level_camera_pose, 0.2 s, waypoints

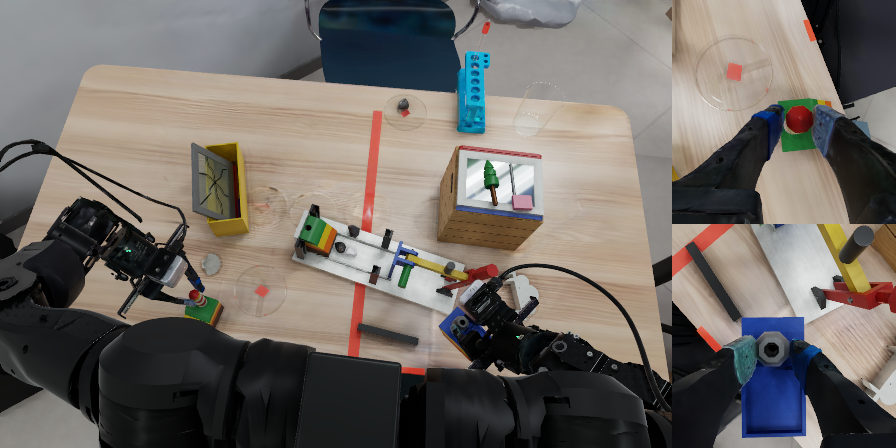R 193 748 143, -39 82 41, 73 1 69, 22. L -232 763 193, 62 71 -33, -45 -3 -89, 19. Camera 863, 0 92 39, 100 0 0
R548687286461582541573501569022 L442691298562571467455497411019

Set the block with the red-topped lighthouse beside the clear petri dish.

R548687286461582541573501569000 L442691298562571467455497411032
